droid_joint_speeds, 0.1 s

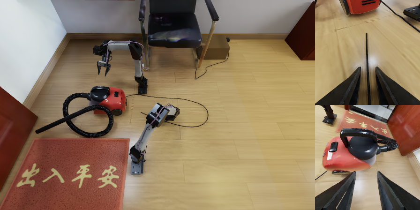R joints -10 88 81 -76 -55 -102, 300 -263 265, 22 80 -56, 95 -5 29, 46. L joints -130 135 86 -61 -53 -114, -122 -7 15, 75 -35 -56, -43 -90 -1, 30. Camera -146 661 1146, 0 -57 -82, -100 0 0

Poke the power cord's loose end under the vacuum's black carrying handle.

[0.00, 0.00, 0.00, 0.00, 0.01, 0.00, 0.49, 0.00, 0.00, 0.01, -0.01, 0.00, 0.00, 0.67]
